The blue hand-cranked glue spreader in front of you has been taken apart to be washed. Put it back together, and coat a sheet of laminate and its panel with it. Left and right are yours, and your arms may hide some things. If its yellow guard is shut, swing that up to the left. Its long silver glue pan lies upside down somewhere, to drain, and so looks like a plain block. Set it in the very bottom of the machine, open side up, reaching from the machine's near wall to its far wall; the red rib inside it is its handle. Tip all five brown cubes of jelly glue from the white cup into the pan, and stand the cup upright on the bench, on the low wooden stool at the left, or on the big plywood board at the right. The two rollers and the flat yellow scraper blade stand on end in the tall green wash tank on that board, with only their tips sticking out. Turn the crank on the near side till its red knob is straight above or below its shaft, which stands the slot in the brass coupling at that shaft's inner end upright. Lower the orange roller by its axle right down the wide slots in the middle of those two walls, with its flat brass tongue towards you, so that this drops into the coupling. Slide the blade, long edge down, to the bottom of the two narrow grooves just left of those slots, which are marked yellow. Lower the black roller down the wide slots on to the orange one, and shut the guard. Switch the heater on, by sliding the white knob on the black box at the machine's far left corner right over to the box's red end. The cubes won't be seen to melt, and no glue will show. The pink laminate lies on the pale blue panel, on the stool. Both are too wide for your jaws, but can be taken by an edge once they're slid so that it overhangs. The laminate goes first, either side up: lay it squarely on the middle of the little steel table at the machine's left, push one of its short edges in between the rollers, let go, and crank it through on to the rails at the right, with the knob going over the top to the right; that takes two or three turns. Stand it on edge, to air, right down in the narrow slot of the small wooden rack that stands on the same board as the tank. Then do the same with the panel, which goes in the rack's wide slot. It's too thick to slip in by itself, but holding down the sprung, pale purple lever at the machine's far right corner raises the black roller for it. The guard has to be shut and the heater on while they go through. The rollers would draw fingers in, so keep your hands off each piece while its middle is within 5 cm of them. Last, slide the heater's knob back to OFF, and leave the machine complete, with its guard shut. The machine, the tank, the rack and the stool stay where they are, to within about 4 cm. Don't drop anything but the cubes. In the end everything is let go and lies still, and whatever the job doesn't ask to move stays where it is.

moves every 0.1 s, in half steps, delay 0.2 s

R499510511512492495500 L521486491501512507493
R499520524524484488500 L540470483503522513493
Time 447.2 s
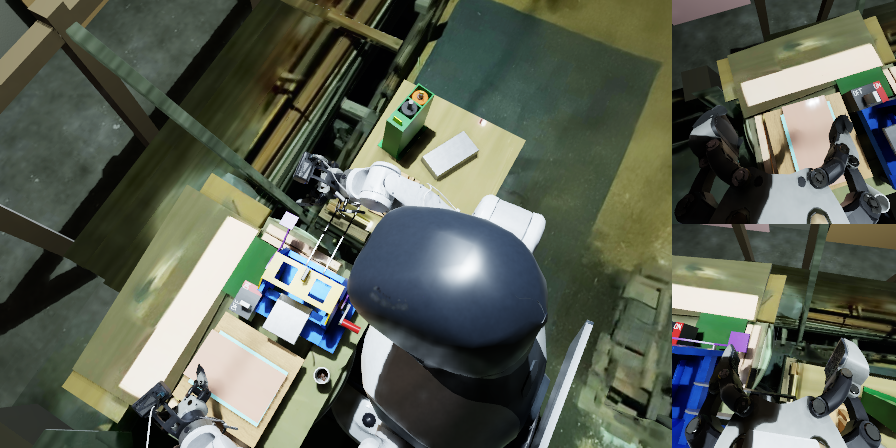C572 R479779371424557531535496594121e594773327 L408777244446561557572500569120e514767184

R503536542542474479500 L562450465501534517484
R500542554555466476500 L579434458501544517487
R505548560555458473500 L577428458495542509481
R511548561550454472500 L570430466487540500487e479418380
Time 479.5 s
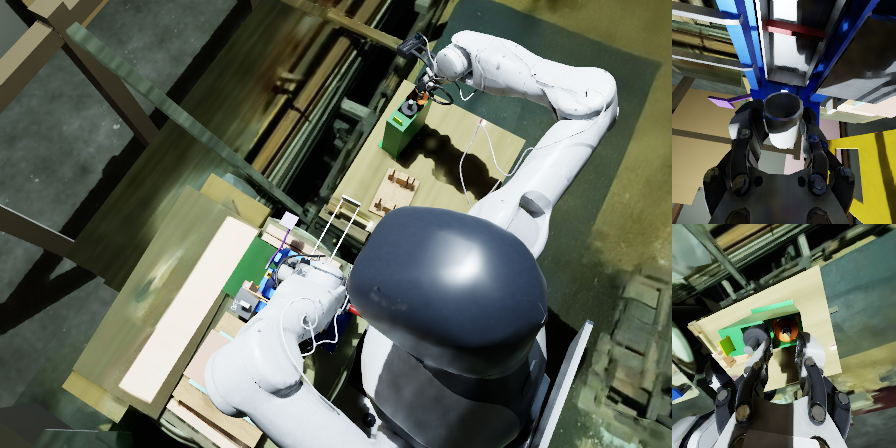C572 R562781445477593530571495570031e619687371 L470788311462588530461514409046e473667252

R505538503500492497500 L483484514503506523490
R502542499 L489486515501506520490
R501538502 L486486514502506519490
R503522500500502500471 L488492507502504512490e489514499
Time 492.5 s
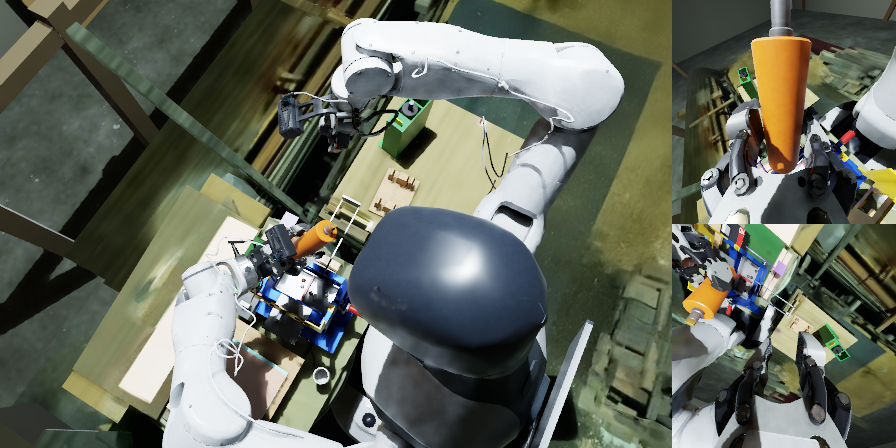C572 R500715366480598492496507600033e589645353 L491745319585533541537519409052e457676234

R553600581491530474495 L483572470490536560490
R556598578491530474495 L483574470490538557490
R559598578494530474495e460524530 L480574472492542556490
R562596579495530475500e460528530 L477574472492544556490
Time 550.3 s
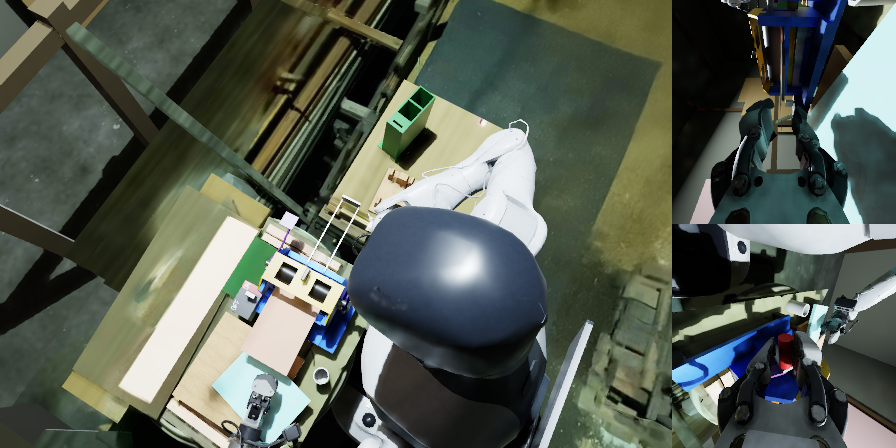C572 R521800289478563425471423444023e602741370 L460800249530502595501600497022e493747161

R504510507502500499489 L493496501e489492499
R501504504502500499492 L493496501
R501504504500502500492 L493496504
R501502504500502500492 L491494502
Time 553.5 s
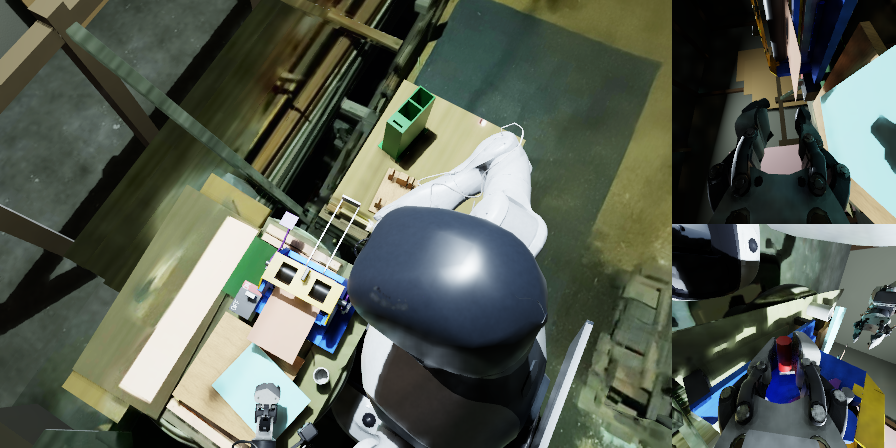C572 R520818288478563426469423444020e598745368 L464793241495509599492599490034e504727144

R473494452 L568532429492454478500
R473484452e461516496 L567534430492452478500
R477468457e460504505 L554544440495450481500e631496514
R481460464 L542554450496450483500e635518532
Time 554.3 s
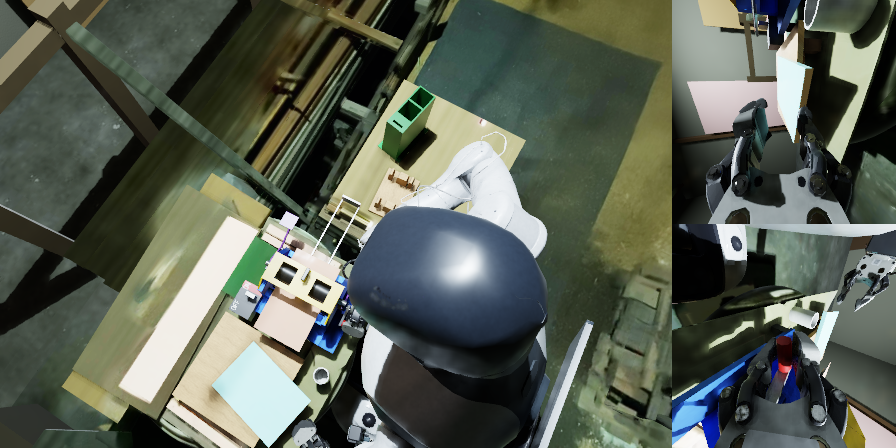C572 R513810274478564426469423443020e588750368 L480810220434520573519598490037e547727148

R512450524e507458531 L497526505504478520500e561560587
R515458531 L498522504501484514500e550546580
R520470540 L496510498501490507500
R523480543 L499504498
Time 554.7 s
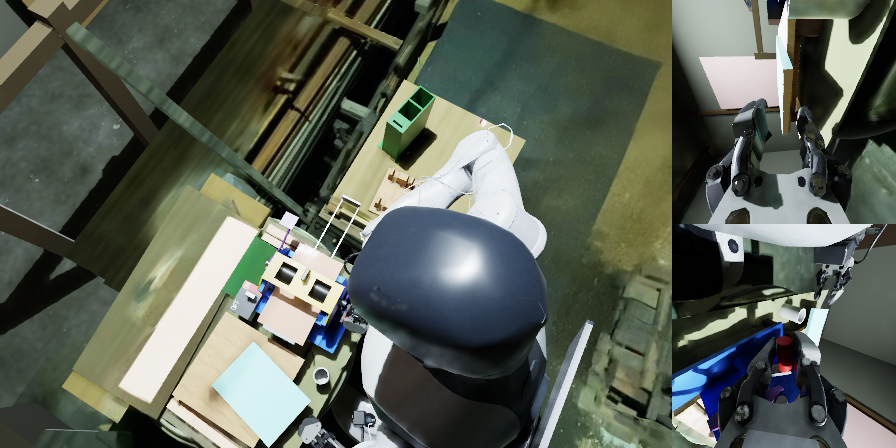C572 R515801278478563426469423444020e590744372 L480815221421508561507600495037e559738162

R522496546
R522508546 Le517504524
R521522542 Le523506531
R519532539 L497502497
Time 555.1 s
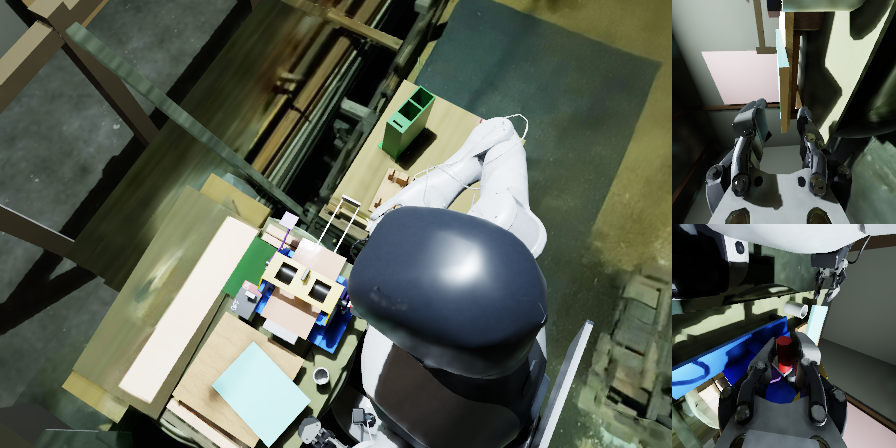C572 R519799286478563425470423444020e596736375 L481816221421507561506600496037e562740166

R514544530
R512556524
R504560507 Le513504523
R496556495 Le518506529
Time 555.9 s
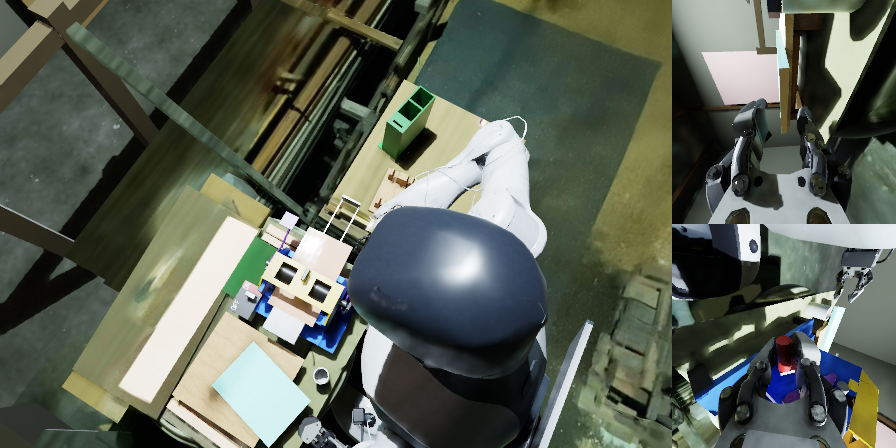C572 R521817289478563426470423443020e595741373 L480816220420508560506600495037e567741174

R473506452e461526491 Le516506529
R473494452e458520493 L497500497
R477478457
R477468459
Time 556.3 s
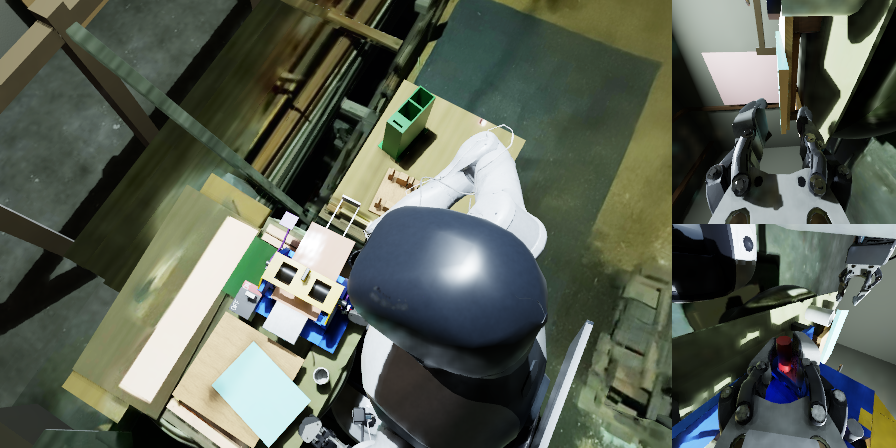C572 R516819281478564426469423443020e589746370 L480816221421508560506600495037e568742177

R482454466 Le509504521
R486444473 Le512506527
R494440489 L497500497
R501442502 L497500497
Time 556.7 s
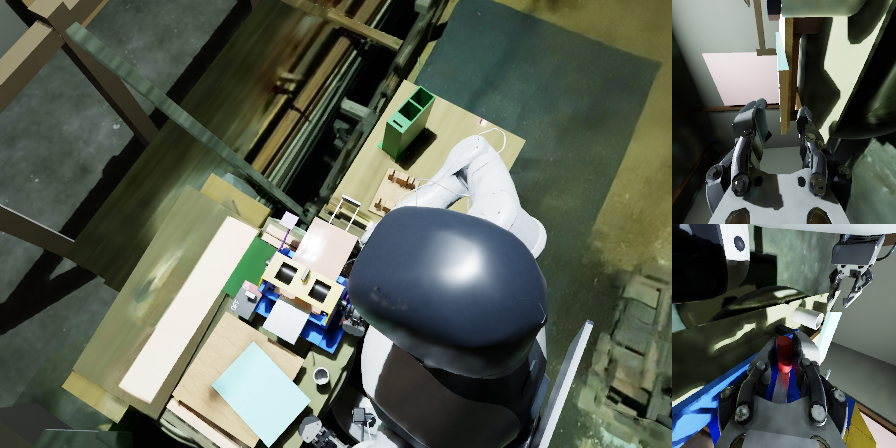C572 R513812274478564426469424443020e586747370 L481816221421508561506600496037e569742178

R507448515e508468522
R512452524e515462524 Le508504522
R516464536 Le509506526
R520472540 L497498497
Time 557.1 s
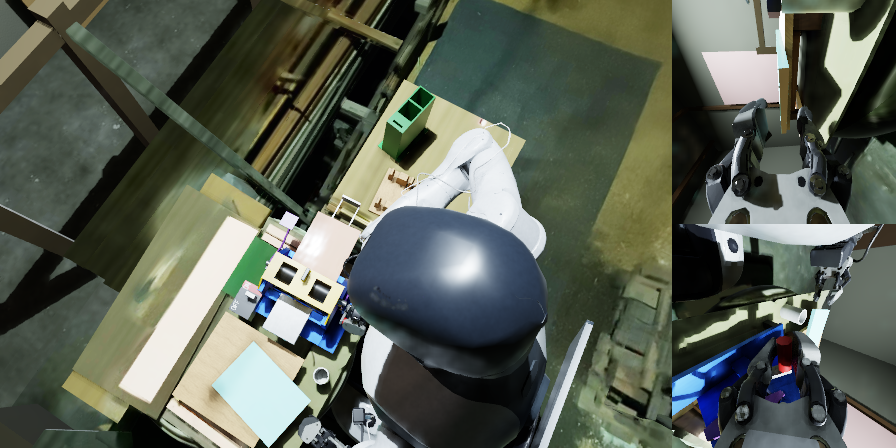C572 R514802276478563426469423444020e587743373 L481816221421508561506600495037e570743181

R522486546
R524498548
R522514546
R521524542 Le505504519
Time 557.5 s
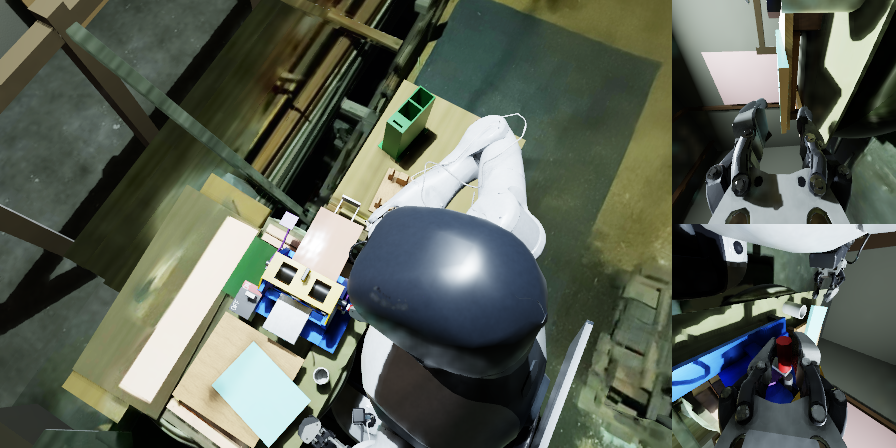C572 R519799285478563426470423444020e593736376 L480816221421508560506600495037e571743184

R517536533 Le505504522
R514546530
R507556518
R502560506
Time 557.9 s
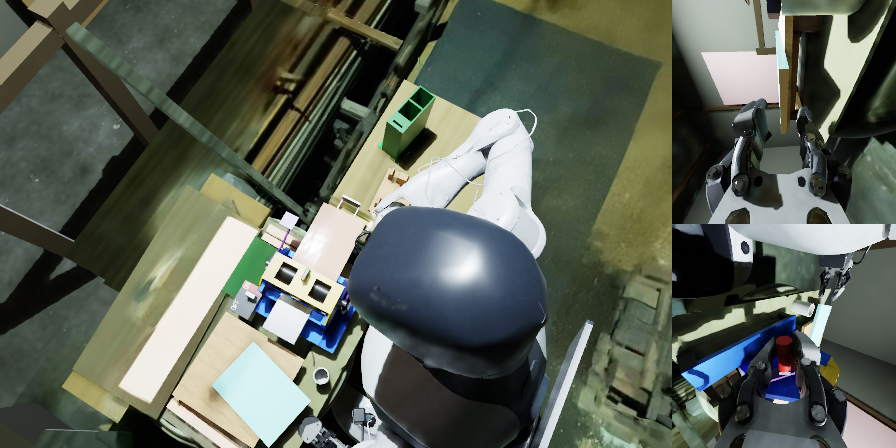C572 R522804291478563425471423444020e597733377 L480816220421508560506600495037e572744186

R494554489
R488548479
R482538468
R478530461
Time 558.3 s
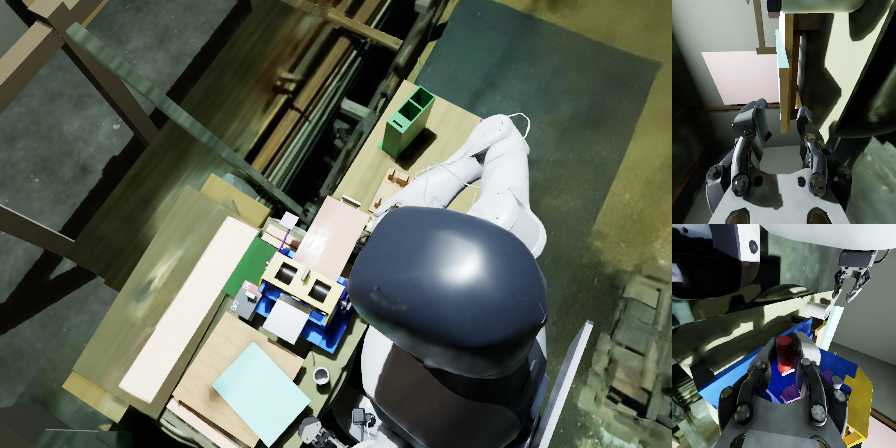C572 R522816290478563426470423443020e594738375 L480816220421508560506600495037e572744186

R481516464 Le503504513
R483504470 Le501504514
R490500485
R495498494
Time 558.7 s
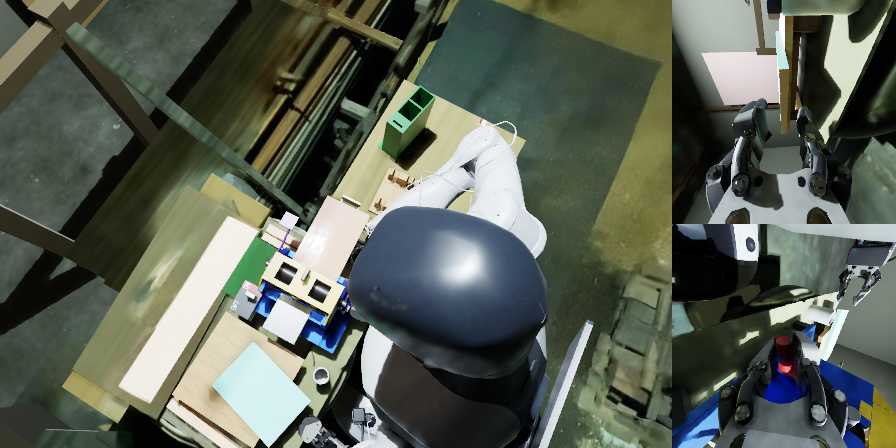C572 R518820284478564426470424443020e590743372 L480816221421508560506600495037e572744187

hold
hold
hold
hold
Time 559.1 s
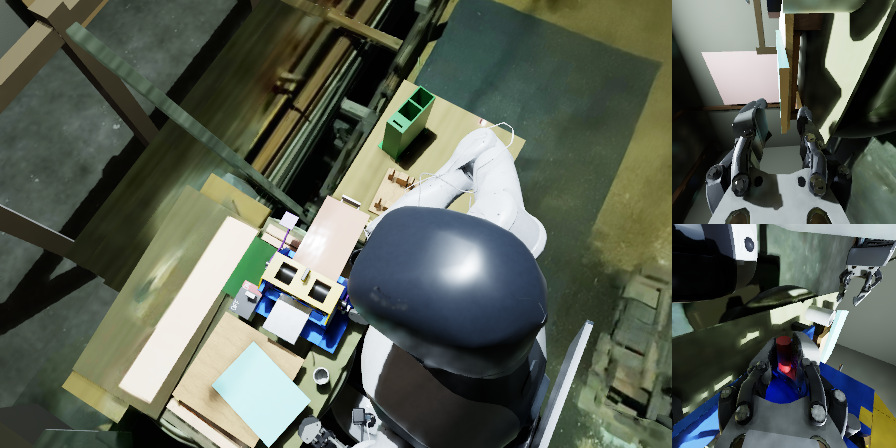C572 R518820283478563426470423443020e589744372 L480816221421508560506600495037e572744188

hold
R499498498500500500520
R499498498500500500520
R500500500500500500515
R503504503
R503504503
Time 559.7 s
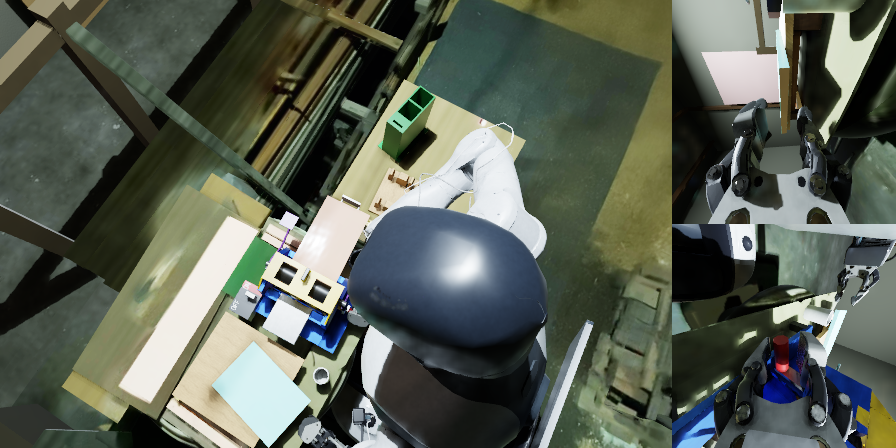C572 R517819283478563425470423444039e589744372 L480816221421508560506600495037e572744188

R503504503
R503504503
R509490521
R515476537
R535454552486504486500
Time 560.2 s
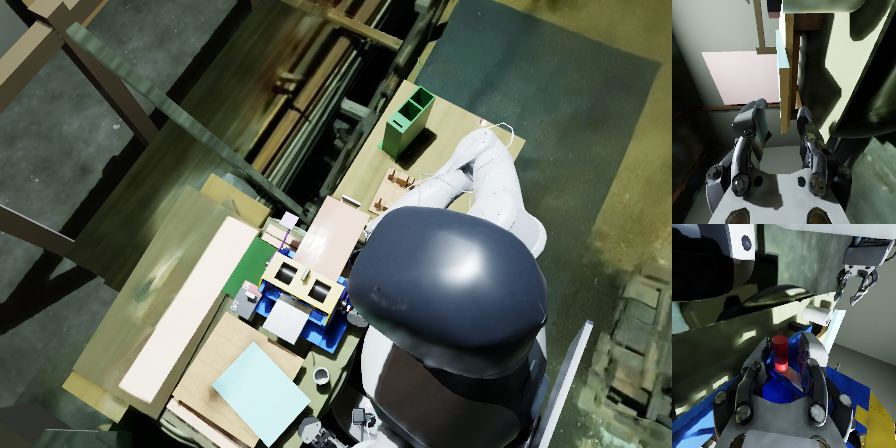C572 R518818283478562425471423444039e591742373 L480816221421508560506600495037e572744188

R556438555471510474500
R563440557460516463500
R567444546452518457500
R542468538455526454500
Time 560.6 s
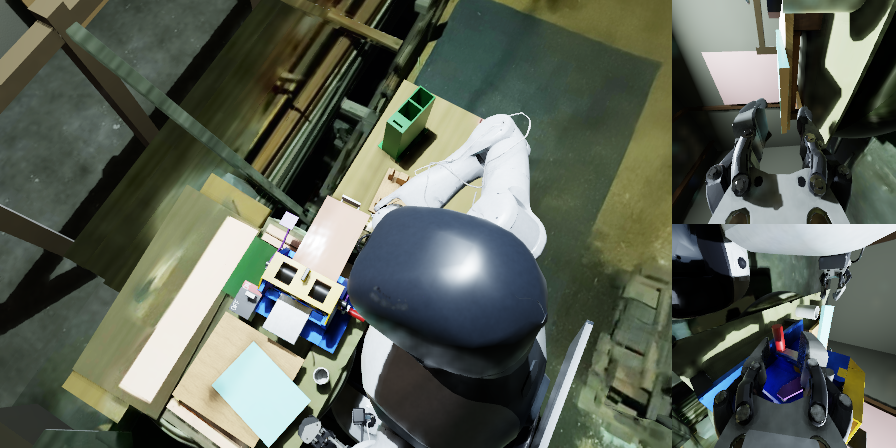C572 R527805292482548414456418463039e598734376 L480816221421508560506600495037e572744188

R517486530458534452500
R502496522456534453500
R501502520456534453500
R498502517455534454496
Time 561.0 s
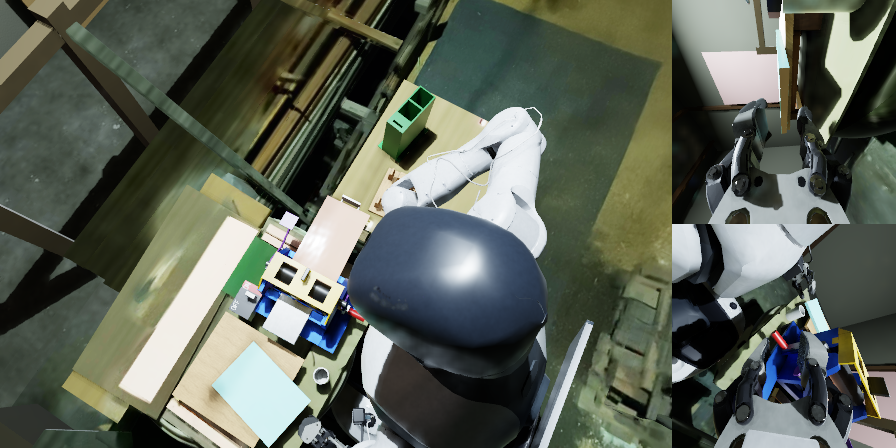C572 R530798298474524406428431503039e603730376 L480816221421508560506600495037e572744188

R500502516453534456500
R500502518452534457495
R500502518450534458500
R500504518450534461500
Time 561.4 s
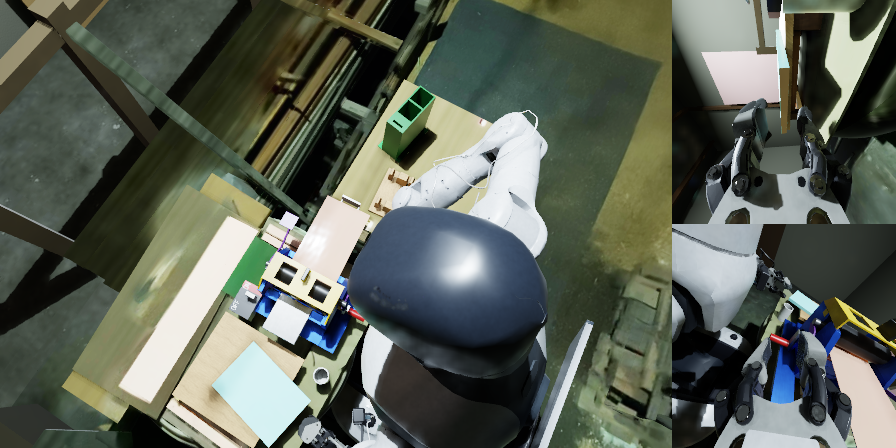C572 R527796302454502411417463542035e604733374 L480816221421508560506600495037e572744188

R501506517448534462500
R500506518448532462500
R500506518447532464500
R497508521444534466500
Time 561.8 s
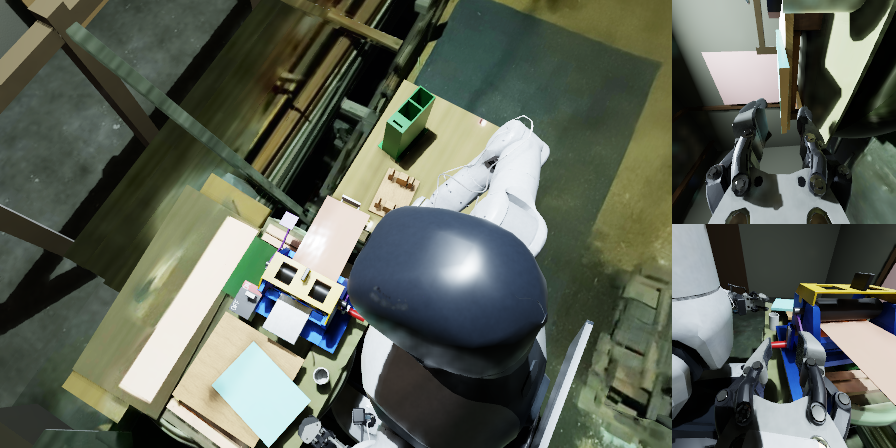C572 R525795306431487428427505569034e606737371 L480816221421508560506600495037e572744188

R497510518443534469500
R497510518445534470500
R497510518442534470500e524520473
R497510518440534474500e526520471
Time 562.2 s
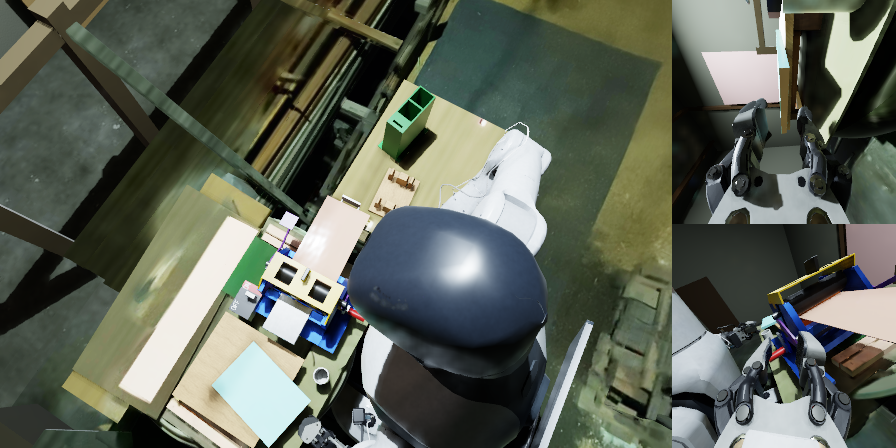C572 R522796312412481456452547574034e609741367 L480816221421508560506600495037e572744188

R498510520441536476500
R499512521438534478500
R499510521438534481500
R495508525439536485500
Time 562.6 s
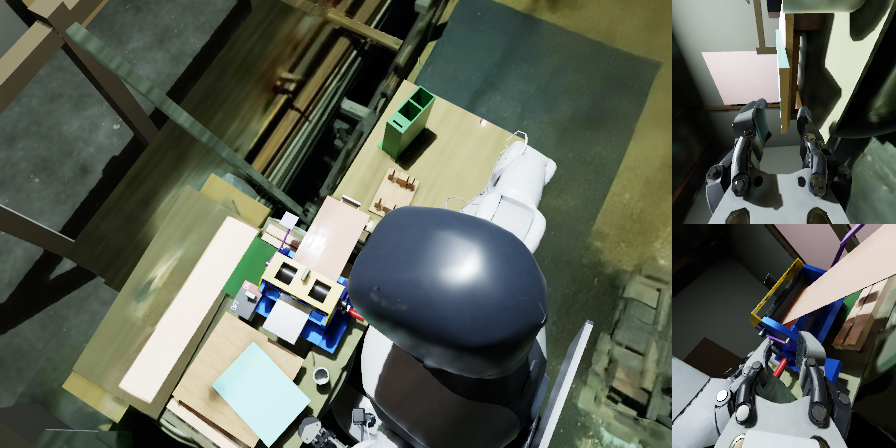C572 R520798318402485488481582554034e612745363 L480816221421508560506600495037e572744188

R492504528439536488500
R489502527445530493500
R488498526452526498500e512510480
R490498519466520500500e513508481
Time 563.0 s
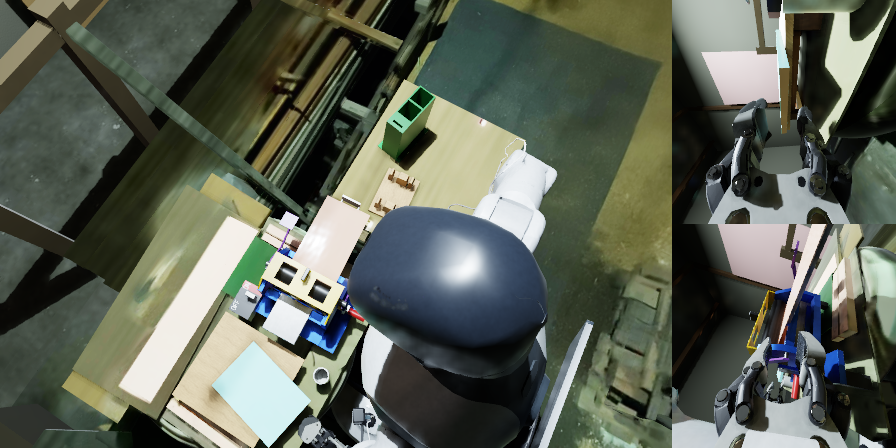C572 R518800324402495517498598518034e613748359 L480816221421508560506600495037e572744188

R496498514476516499500
R498500507489508499500
hold
hold
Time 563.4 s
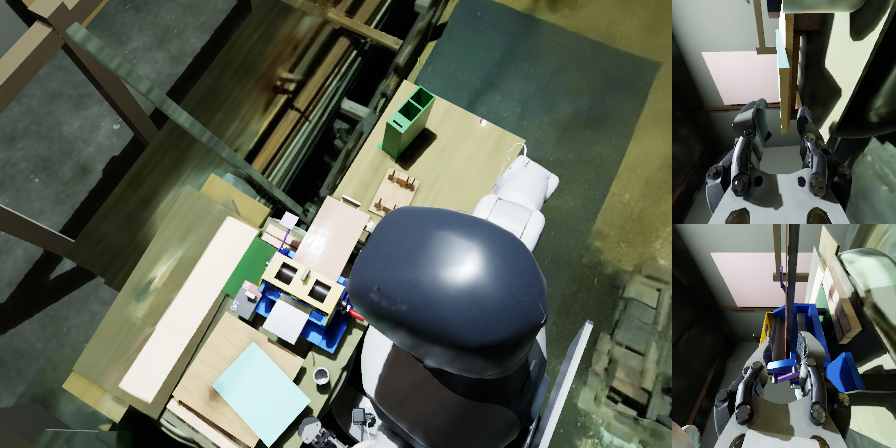C572 R516799327404499529500600501034e614749357 L480816221421508560506600495037e572744188

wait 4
R490502503 L486502509503498503500
R478502508 L474502519502496506500
R468498511 L466502525504496507500
R462498513 L465502524505496506500
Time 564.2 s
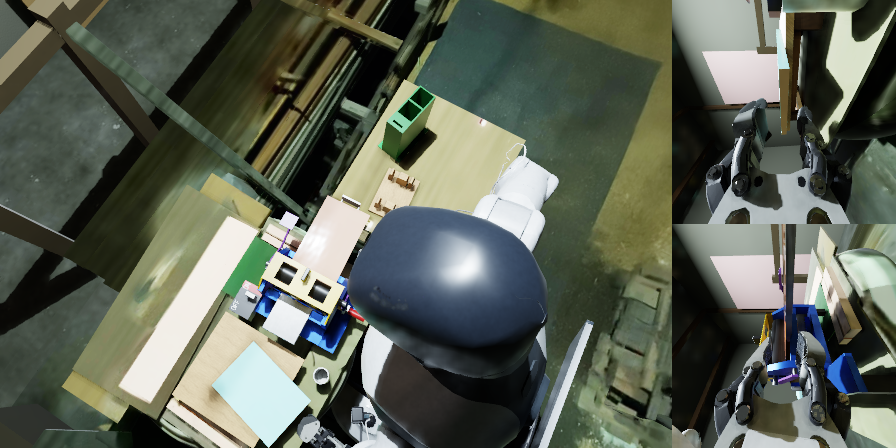C572 R515800328404500529500600500034e614750357 L478816222420506559505600496037e571746189

R465498511 L467502522504496505500
R468498511 L469502523504498505500
R482498507500498500466 L483502511503498503462
R493498504501500502466 L494502502501500502462
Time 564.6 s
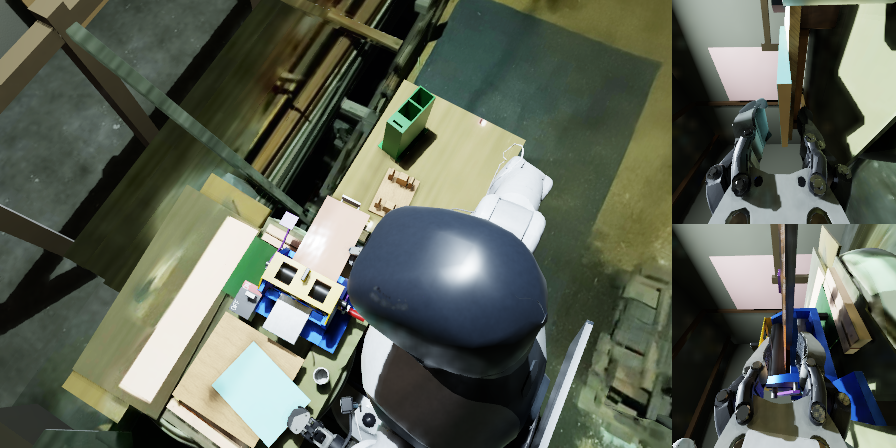C572 R508800330404500529500600500034e611751357 L471816227418501558501600500037e568750192

R498498501501500502479 L500502500500500500475
L500502500498500501487
L500500500498500501487
L500500500500500500487
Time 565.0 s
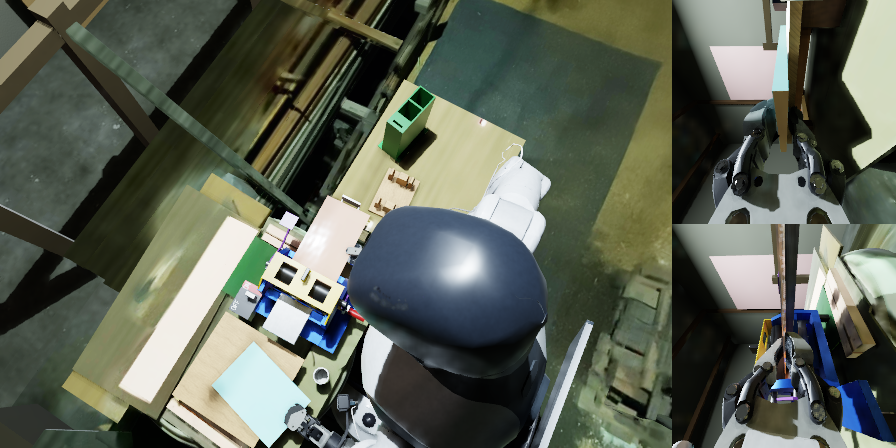C572 R507800330404500529500600500002e611751357 L471816227418500557500600500013e567751193

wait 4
R500492500506500498498
R500482500512500493498
R504474505515500490498
R506474508515500493498
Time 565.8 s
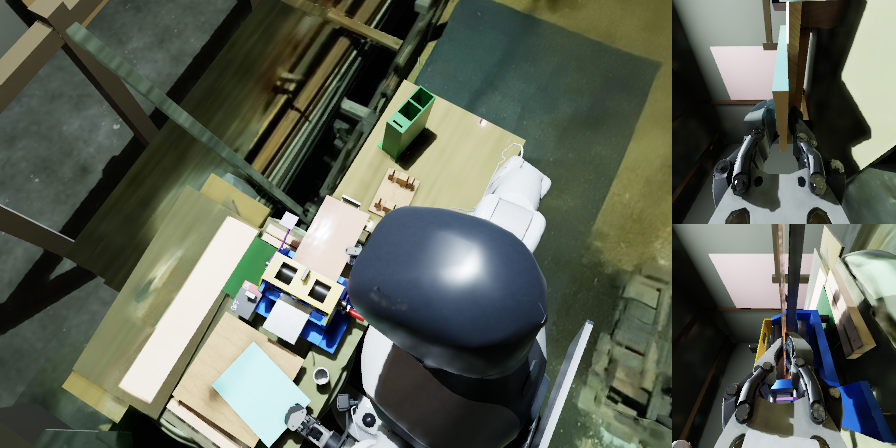C572 R507798330404501529502600505002e611750358 L471816227418500557500600500013e567751193

R521474535507500496498
R535474562
R538454580499498498498
R536430585496494498498
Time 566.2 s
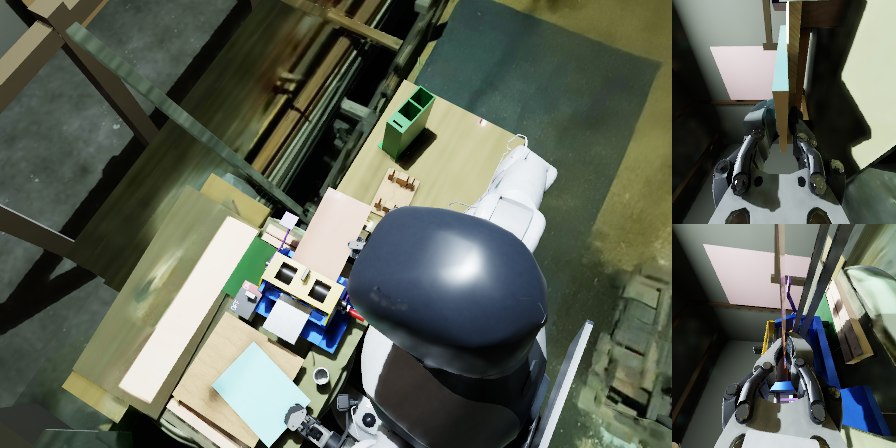C572 R511793337404502528505599510002e613740364 L471816227418500557500600500013e567751193

R521432589501482486498
R508448595510472471498
R504458600512474467498
R506464601510480466498
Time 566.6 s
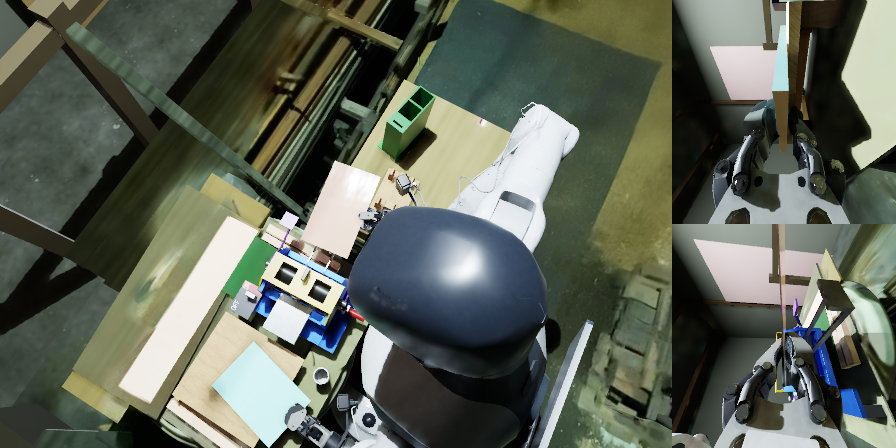C572 R516782355402513517515598511002e614713374 L471816227418500557500600500013e567751193

R506468599506490466498
R503466598503498469498
R505462597499506467498
R506458599499512464498
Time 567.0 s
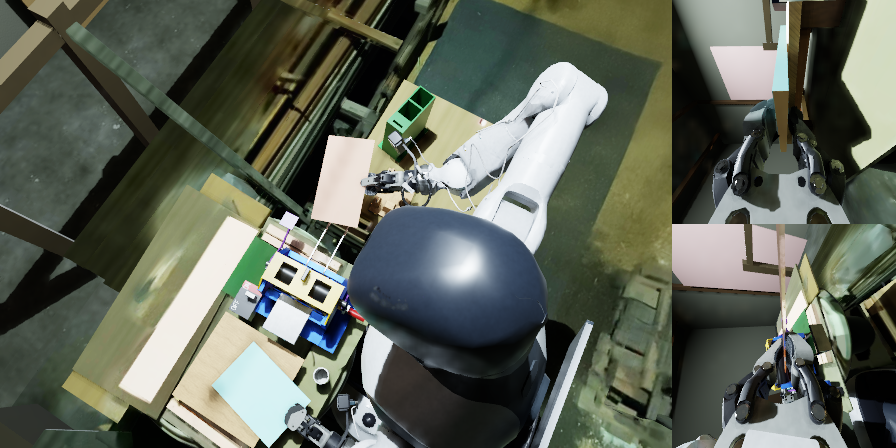C572 R517777374407536509537592515002e611683374 L471816227418500557500600500013e567751193

R517456587497514458498
R527458576495518453498
R543460555490520446498
R554460534486522442498
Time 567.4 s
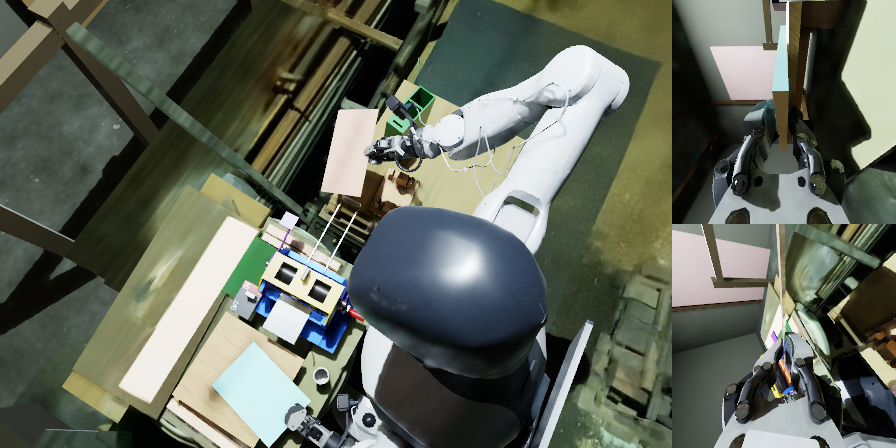C572 R521770393425564517565576505002e606663365 L471816227418500557500600500013e567751193

R569458511485524440498
R579458495483526441498
R588468474480530444498
R590480462478532445498
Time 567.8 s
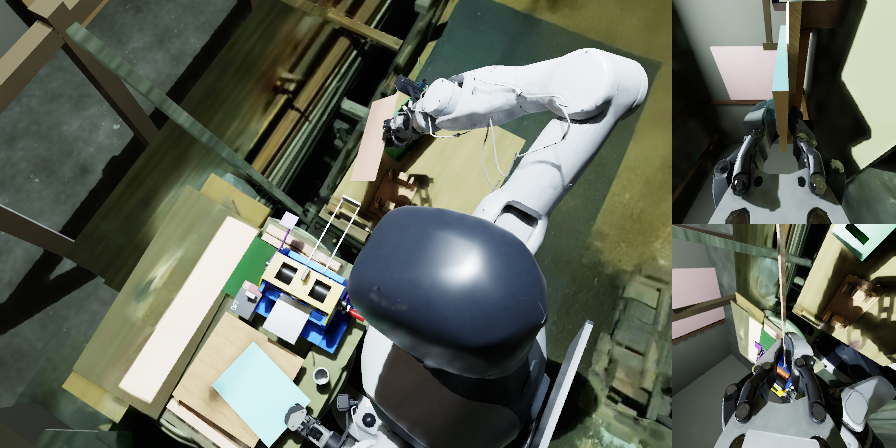C572 R536763395463591516590540482002e599647352 L471816227418500557500600500013e567751193

R571532447474526459498
R547578443471518474498
R528612443469512487498
R513620453471508496498
